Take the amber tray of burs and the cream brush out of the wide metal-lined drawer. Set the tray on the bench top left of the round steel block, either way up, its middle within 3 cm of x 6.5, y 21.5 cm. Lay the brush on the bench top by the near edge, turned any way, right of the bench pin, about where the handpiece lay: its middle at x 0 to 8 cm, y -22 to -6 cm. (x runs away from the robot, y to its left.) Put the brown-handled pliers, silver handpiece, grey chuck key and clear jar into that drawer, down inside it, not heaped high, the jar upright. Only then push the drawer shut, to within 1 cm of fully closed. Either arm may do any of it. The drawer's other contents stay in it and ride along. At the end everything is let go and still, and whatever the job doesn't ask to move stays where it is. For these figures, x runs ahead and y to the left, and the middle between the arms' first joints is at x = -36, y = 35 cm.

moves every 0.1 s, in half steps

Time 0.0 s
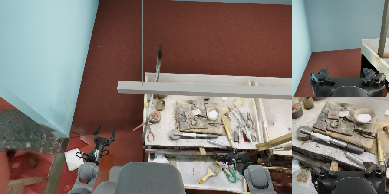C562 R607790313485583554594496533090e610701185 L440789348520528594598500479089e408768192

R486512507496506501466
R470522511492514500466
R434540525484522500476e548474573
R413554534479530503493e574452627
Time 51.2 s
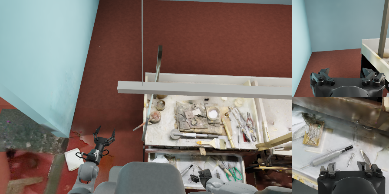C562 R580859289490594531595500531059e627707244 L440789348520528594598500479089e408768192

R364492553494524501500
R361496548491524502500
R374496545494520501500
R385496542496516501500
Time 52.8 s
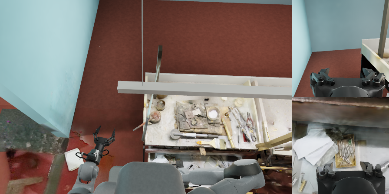C562 R548870297497597526600500509073e615732272 L440789348520528594598500479089e408768192

R496538507
R496530507
R497516505
R498506501
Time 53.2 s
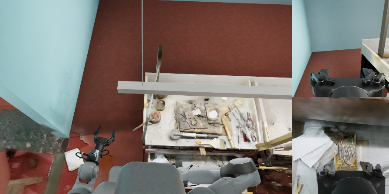C562 R548875298497597526600500510073e613735274 L440789348520528594598500479089e408768192

hold
hold
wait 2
R500500500500500500460
R500500500500500500460
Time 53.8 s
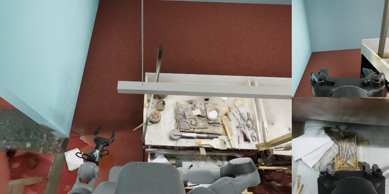C562 R548875298497597526600500510060e613735274 L440789348520528594598500479089e408768192

R500500500500500500460
R500500500500500500460
R500500500500500500460
R500500500500500500460
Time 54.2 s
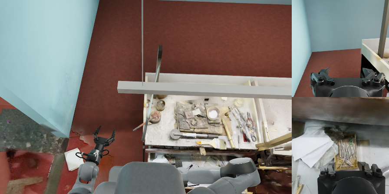C562 R548875298497597526600500510059e613735274 L440789348520528594598500479089e408768192

R512496493
R525494483
R528468478
R520444478
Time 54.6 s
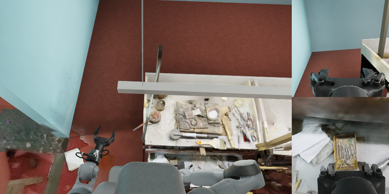C562 R551871295497597526600501510059e616732271 L440789348520528594598500479089e408768192

R511446488
R510460494
R507480498
R504492499
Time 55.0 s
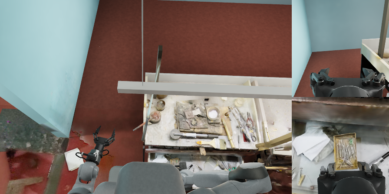C562 R552865294497597526600501510059e619727268 L440789348520528594598500479089e408768192

R504498499
R502498500
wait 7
R493482494
R486466490498498500490
R468436488496498499490
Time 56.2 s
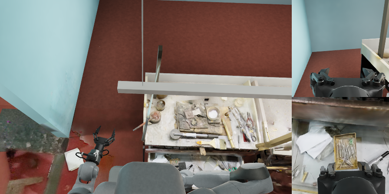C562 R551862292497597525599500511059e619726267 L440789348520528594598500479089e408768192

R458414488496498499490
R441392498497496503490
R441382506497496503490
R443378529500496502490
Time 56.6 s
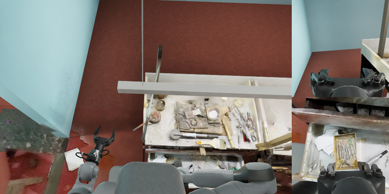C562 R541839290498598520599499513059e621721267 L440789348520528594598500479089e408768192

R446380544500496502490
R453388575501496502490
R458396597501496502490
R465406617504496501490
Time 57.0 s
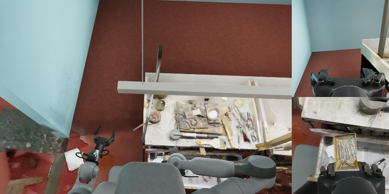C562 R533818301498599516599500515059e619716274 L440789348520528594598500479089e408768192

R469416628506496501490
R471440635506496501490
R472460639504496501490
R474504623e456480572
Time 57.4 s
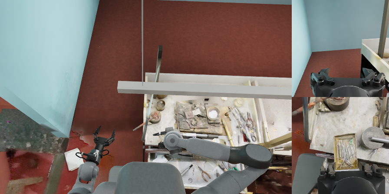C562 R528809326497599517598500518059e613712285 L440789348520528594598500479089e408768192

R473540609502498500490e453490567
R490560557
R495564519
R498558493
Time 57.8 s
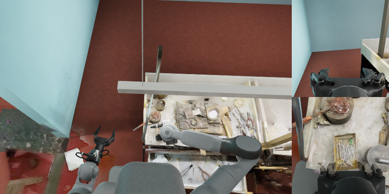C562 R526819337497598518598500519059e607713293 L440789348520528594598500479089e408768192

R498544493
R497522497e494498507
R499508498e497492505
hold
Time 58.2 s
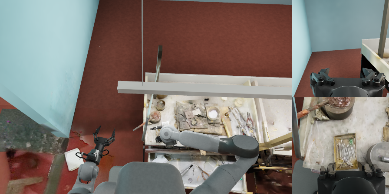C562 R526823337497599517598500519059e606714294 L440789348520528594598500479089e408768192

hold
hold
R496502501
hold
hold
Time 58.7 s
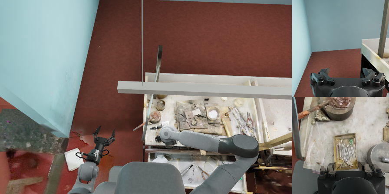C562 R526823337497599517598500519059e606714294 L440789348520528594598500479089e408768192

hold
hold
R500500498500500500514
R500500498500500500513
R500498498500500500511
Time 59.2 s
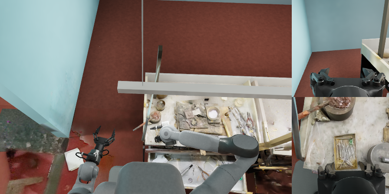C562 R526823337497599517598500519069e606713294 L440789348520528594598500479089e408768192

hold
R500480498
R501462496
R498450467506502501500e519470482
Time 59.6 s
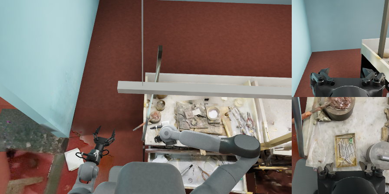C562 R526820336497599516598500519070e607712294 L440789348520528594598500479089e408768192

R496450433512502503500e528474470
R517494397514502501500
R538534386516504502500
R557564368510506500500
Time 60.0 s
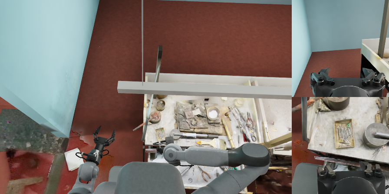C562 R529818319496595532599499516070e615712282 L440789348520528594598500479089e408768192

R562568371508506502500
R566572372508506502500
R574574376508508500500
R574578372508508500500
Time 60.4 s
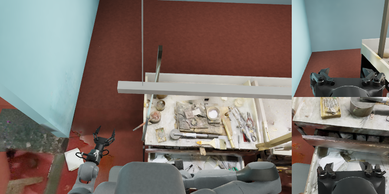C562 R541831299495590544599500512070e622716265 L440789348520528594598500479089e408768192

R576578374508506500500
R580580375506506499500
R581580380509506498500
R580580382509506498500
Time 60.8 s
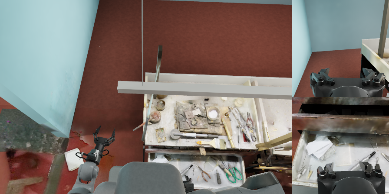C562 R556845280496584554600501507070e624721256 L440789348520528594598500479089e408768192

R575580380509504498500
R565572392509502498500e486566474
R555570400506500499500e500548418
R544550428504502499500
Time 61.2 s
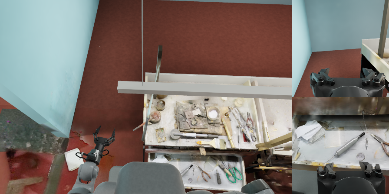C562 R566858263496579561600501505070e622731249 L440789348520528594598500479089e408768192

R543532441501504496500
R522514468
R514504483
R505500497
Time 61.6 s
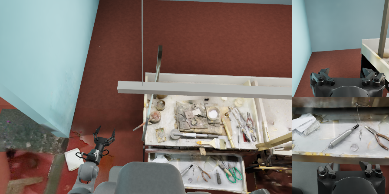C562 R570861257497579561600500504070e622732241 L440789348520528594598500479089e408768192

R504500501
hold
hold
hold
R503516503500500500460
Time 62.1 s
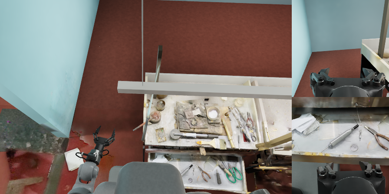C562 R571862257497579561600500504065e622733241 L440789348520528594598500479089e408768192

R503534505500500500460
R499554512502500500460
R495566519502500500460
R497548530500502500471
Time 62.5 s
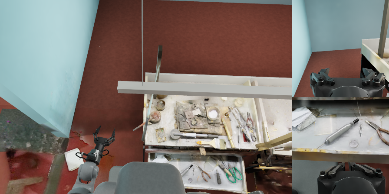C562 R572871259498579561600500504013e620738239 L440789348520528594598500479089e408768192

R494522542500500500487
R498506551e505492489
R500500549e506488483
R506492567510504500500
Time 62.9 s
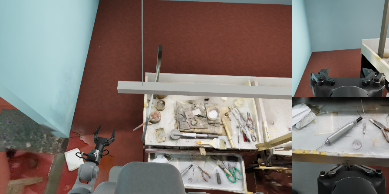C562 R570875264497581559600500505000e620738238 L440789348520528594598500479089e408768192

R507490590516504500500
R507490607520502501500
R509490615522502501500
R508490617522502501500e493514494
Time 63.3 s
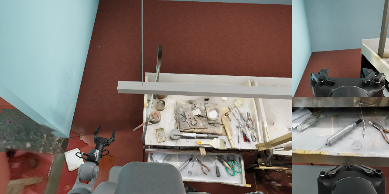C562 R571875277496575566600501505000e619740239 L440789348520528594598500479089e408768192

R507488615523502499500e492516490
R509488607523504499500
R506490600520504501500
R506490602520502501500
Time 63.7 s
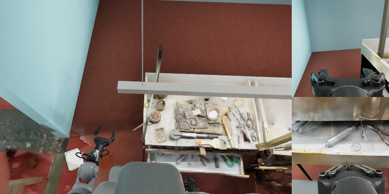C562 R572875292497568573600500505000e617743238 L440789348520528594598500479089e408768192

R506486611522502501500
R506484609522502501500e485524492
R506484602520502501500e485524486
R506484584515504499500
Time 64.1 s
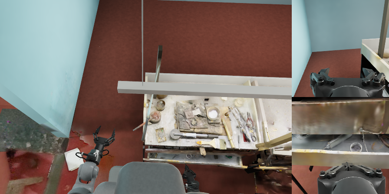C562 R572875307496560580600500505000e615747237 L440789348520528594598500479089e408768192

R504486569508504500500
R504486561506502501500
R503484563506502499500e495506495
R504484550506502499500e496506491
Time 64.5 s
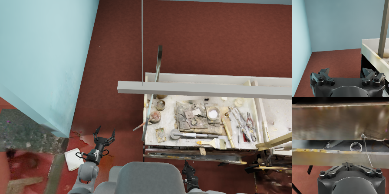C562 R572876313497560580600499505000e614748237 L440789348520528594598500479089e408768192

R504484536508502502500
R503484532508502502500
R503484532508502500500
R503482532506502499500
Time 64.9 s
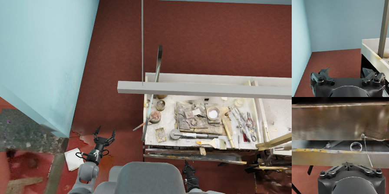C562 R572876314496560580600500505000e614749236 L440789348520528594598500479089e408768192

R503482532506502501500
R503482532506502501500
R503482532506502499500
R503482532506502499500
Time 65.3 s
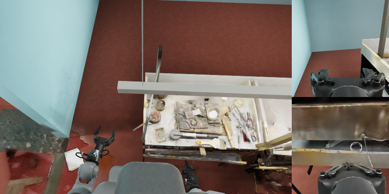C562 R572876314497560580600500505000e614749236 L440789348520528594598500479089e408768192

R503482532508502502500
R503482532508502502500
R503482532506502501500
R503482532506502499500
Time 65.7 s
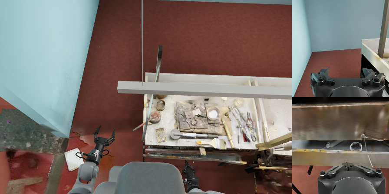C562 R572876314496560580600500505000e614749236 L440789348520528594598500479089e408768192

R503482532506502499500
R503482532508502502500
R504476519508502502540
R502470507506502499540
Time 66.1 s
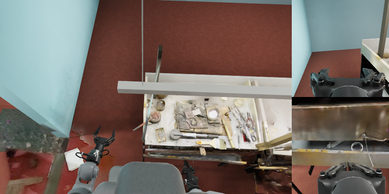C562 R572875313496560580600501505008e614749236 L440789348520528594598500479089e408768192

R507462479506502499540
R510460457504502499533
R504468435500502500520e513472462
R494474424498500501510e510474457
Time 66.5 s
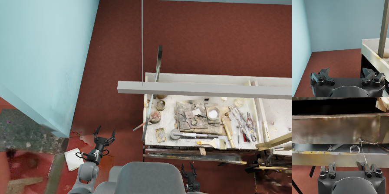C562 R572867305497557582600500504058e617744231 L440789348520528594598500479089e408768192

R500482440
R502488459
R502492484
R499498494
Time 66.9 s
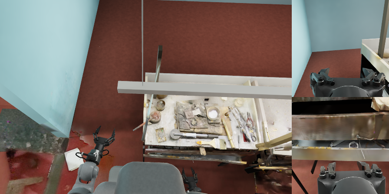C562 R572865298497557582600500504059e618741228 L440789348520528594598500479089e408768192

hold
hold
hold
hold
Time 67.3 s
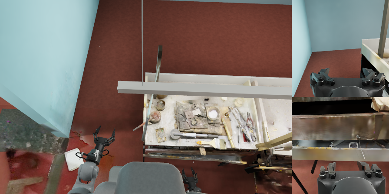C562 R572865298497557582600500504059e618741228 L440789348520528594598500479089e408768192

hold
hold
hold
hold
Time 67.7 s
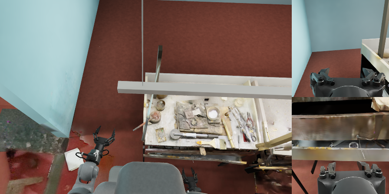C562 R572865298497557582600500504059e618741228 L440789348520528594598500479089e408768192

hold
hold
hold
hold
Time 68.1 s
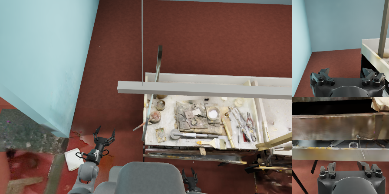C562 R572865298497557582600500504059e618741228 L440789348520528594598500479089e408768192

done
